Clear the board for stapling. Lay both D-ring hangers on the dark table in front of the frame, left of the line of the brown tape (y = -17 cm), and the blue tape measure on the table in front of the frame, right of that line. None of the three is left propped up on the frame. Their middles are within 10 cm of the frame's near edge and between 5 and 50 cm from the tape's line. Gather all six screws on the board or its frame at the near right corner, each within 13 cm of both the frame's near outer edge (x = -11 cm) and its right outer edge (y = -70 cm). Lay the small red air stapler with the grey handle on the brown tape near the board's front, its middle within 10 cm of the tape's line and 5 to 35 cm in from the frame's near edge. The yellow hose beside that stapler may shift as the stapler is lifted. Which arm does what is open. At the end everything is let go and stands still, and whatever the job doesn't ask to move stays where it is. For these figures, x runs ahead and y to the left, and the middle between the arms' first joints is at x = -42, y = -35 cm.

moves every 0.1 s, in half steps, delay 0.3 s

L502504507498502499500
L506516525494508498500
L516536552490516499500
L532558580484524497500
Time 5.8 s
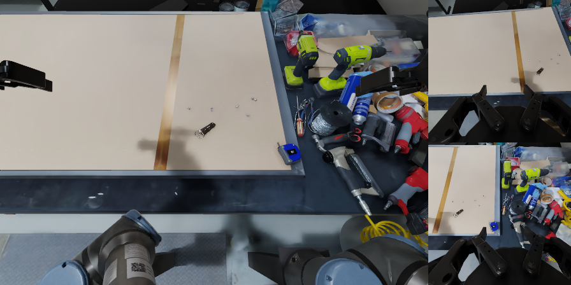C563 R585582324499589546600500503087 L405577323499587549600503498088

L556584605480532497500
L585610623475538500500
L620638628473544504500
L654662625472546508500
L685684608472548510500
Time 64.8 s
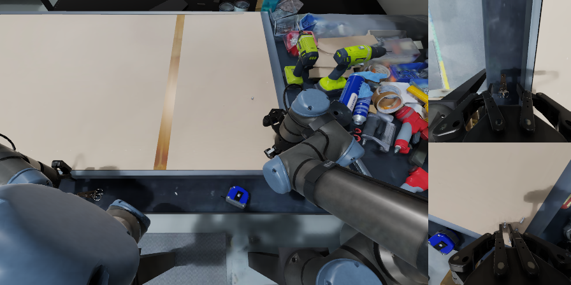C563 R556671324500600500589500545020 L377669292499600500500500600060

R499476502
R499490502
hold
hold
hold
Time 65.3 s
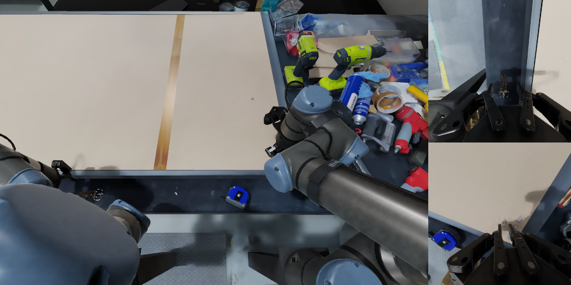C563 R556668324500600499589500545020 L377669292499600500500500600060

R496496511502504501500
R487488538502512501500
R474480578500524500500
R463476616500536500500
R458476646500546500500
R456480664500554500500
R460488678498558499500
R463500680498560499500
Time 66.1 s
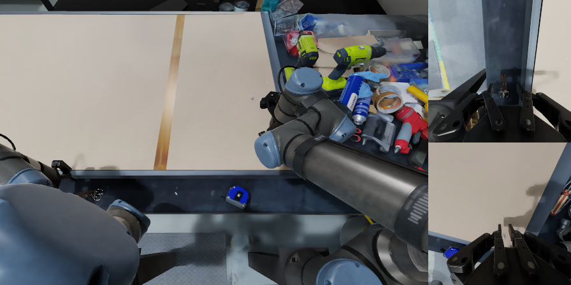C563 R551664339500600500596500530020 L377669292499600500500500600060

R472512674500556500500
R480520656500552500500
R489522633500544500500
R494520601500536500500
R498516563500522500500
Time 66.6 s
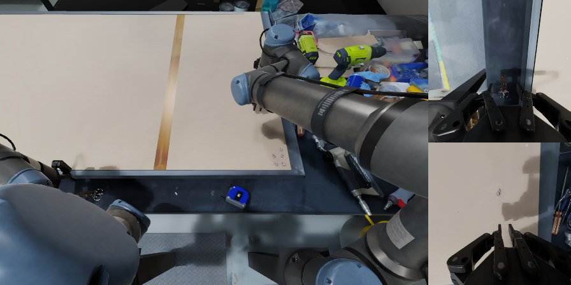C563 R542664382500600500598500482020 L377669292499600500500500600060

R502508526500510500500
R503502505
R502500501
hold
hold
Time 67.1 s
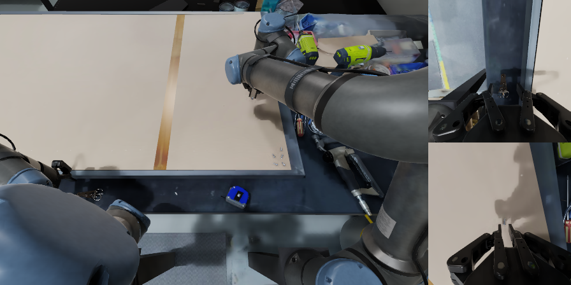C563 R541667396500600500594500466020 L377669292499600500500500600060

R503506503
R504512508
R503514509
R501512509
R502512507
R503512505
R503508505
R501508503
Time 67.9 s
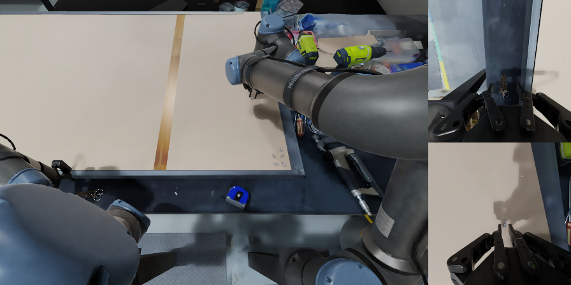C563 R541669397500600500594500466020 L377669292499600500500500600060

R501510503
R499510502
R500508500
R501504498
R501504498498500499480
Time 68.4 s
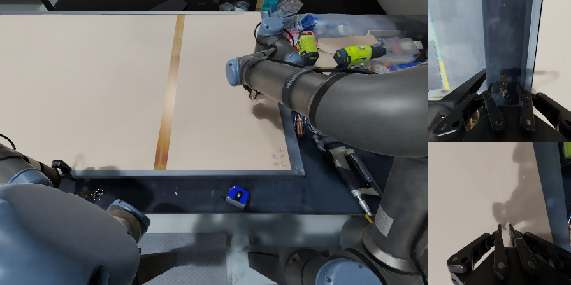C563 R542671398500600500594500466020 L377669292499600500500500600060

R500502500498500499480
R500502500500500500481
R500500500500500500493
R500488500500500500493
R501476498498500499493
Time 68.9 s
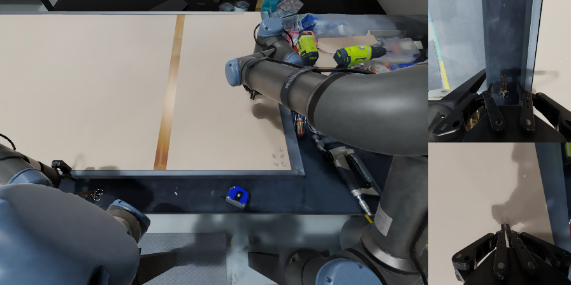C563 R542672398500600500594500466006 L377669292499600500500500600060

R500474500
R499482502
R499492502
R499496502
hold
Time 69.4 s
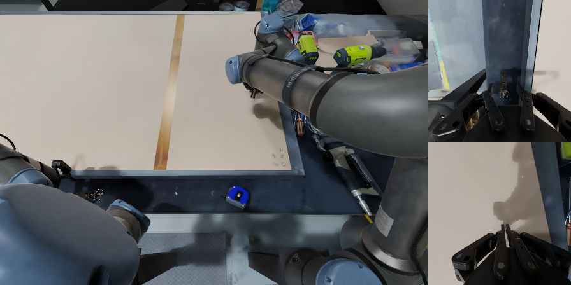C563 R542669397500600499594500466006 L377669292499600500500500600060

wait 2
R501496492502496501493
R503492465502486501493
R508488427500472500493
R512486388500458500493
R518488358500446500493
R525494337500440500493
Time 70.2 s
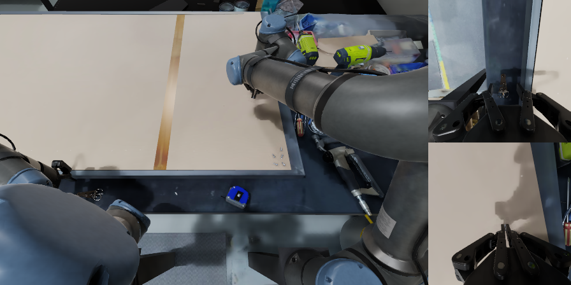C563 R542667392500600500596500473007 L377669292499600500500500600060

R533502325500436500493
R539510325500438500493
R543518333500442500493
R540520355500450500493
R534520385500460500493
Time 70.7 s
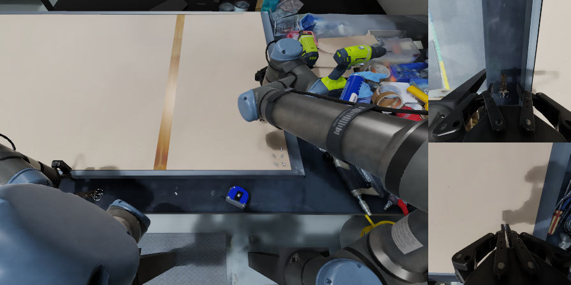C563 R549666356500600500598500518007 L377669292499600500500500600060

R521514429502474501493
R509508467500488500493
R503504492
hold
hold
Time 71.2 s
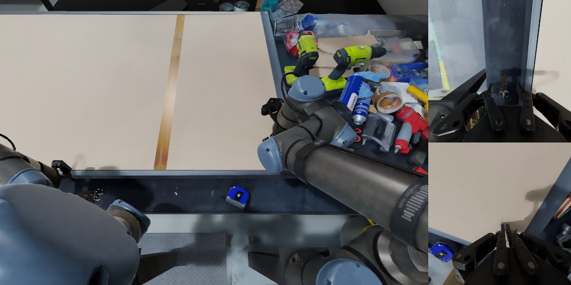C563 R556670333500600500589500545007 L377669292499600500500500600060

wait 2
R500504500
R500508500
R500508500500500500514
R501506498500500500513
R501500498500500500513
hold
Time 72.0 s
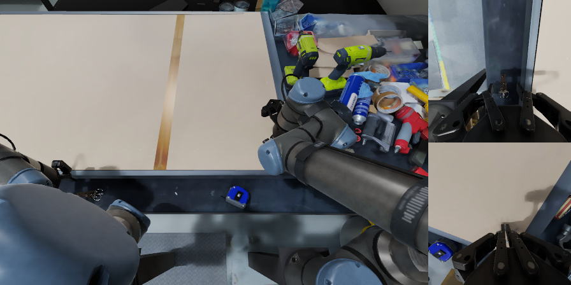C563 R555671333500600500589500545007 L377669292499600500500500600060

R501486498
R500474500
R500476500
R500480500500500500540
R500478500500500500540
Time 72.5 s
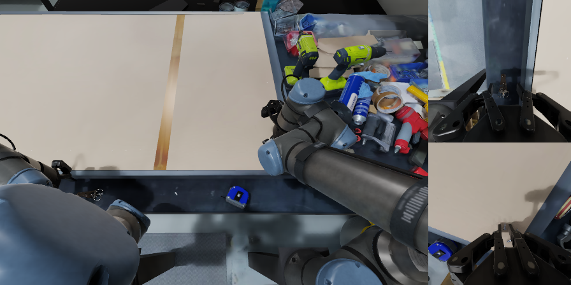C563 R556670333500600500589500545020 L377669292499600500500500600060

R500468500500500500540
R500468500500500500540
R500468500500500500527
R500468500500500500515
R500478500
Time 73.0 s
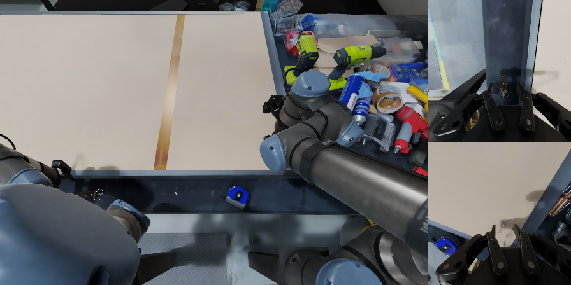C563 R556664333500600500589500545053 L377669292499600500500500600060

R500490500
hold
hold
R526494504508508501500
R592482509526528498500
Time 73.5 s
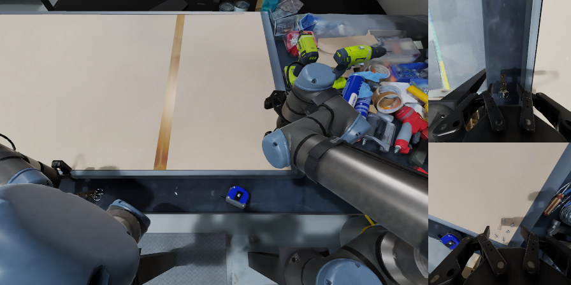C563 R556660333500600499589500545074 L377669292499600500500500600060

R681466508549558497500
R747450487565580496500
R765442458569588496500
R733446434561578493500
R657462439542556495500
R573482465520526498500
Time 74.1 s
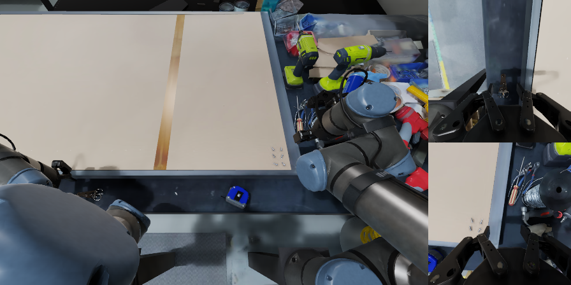C563 R588653333507595529599490508074 L377669292499600500500500600060

R518496489506508500500
hold
hold
hold
R513504498500504500500
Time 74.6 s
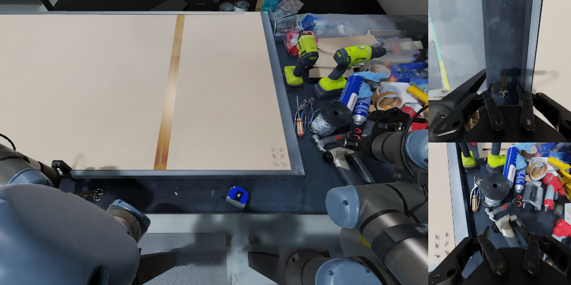C563 R614646324521586547596490475074 L377669292499600500500500600060

R550514489502516501500
R601530475508534503500
R647544450511550504500
R674554421514560503500
R681556392515566501500
R669554371515566501500
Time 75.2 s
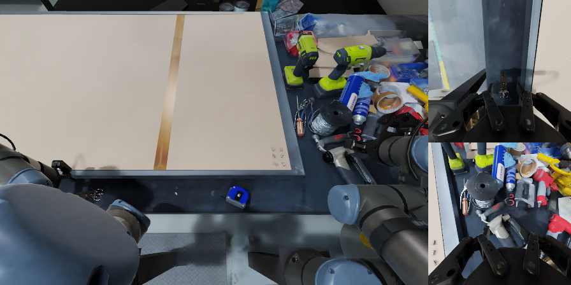C563 R625650322527584547592492462074 L377669292499600500500500600060

R647546363513560500500
R610536379509546499500
R566524416507530498500
R528512461503514499500
R506504487
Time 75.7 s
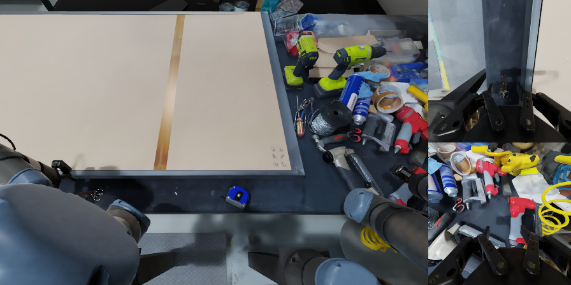C563 R665661294548579537561499421074 L377669292499600500500500600060

hold
hold
hold
hold
R506506506
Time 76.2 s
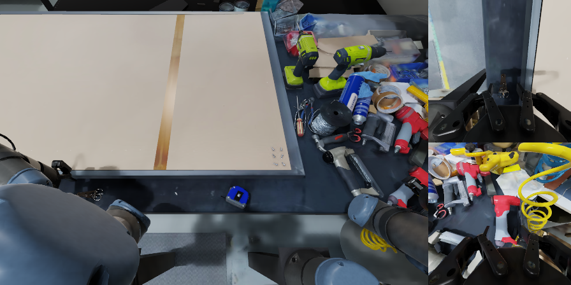C563 R668663289551579534556500417074 L377669292499600500500500600060

R511514510
R518520515
R517520512500502500500
R518520515
R516518514
R518520515
R517520512500502500500
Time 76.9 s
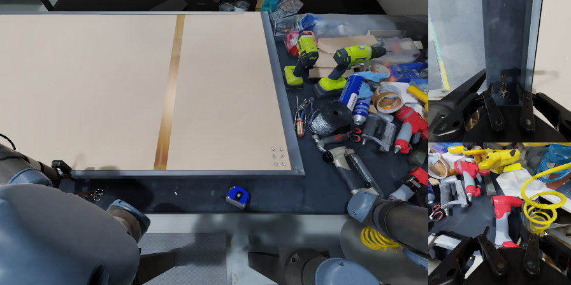C563 R671667291551579534556500417074 L377669292499600500500500600060

R517520512
R516520509
R516522509
R516524509
R516522509
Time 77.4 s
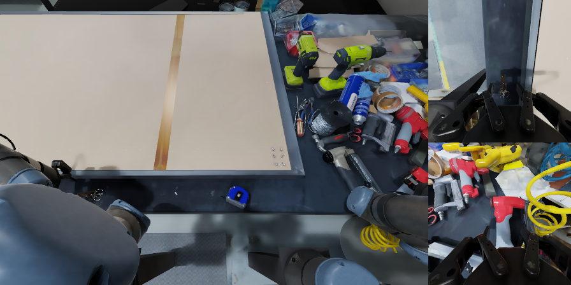C563 R675671294552579533555500416074 L377669292499600500500500600060

R516522509
R516522509
R516522509
R512516508
R509512505
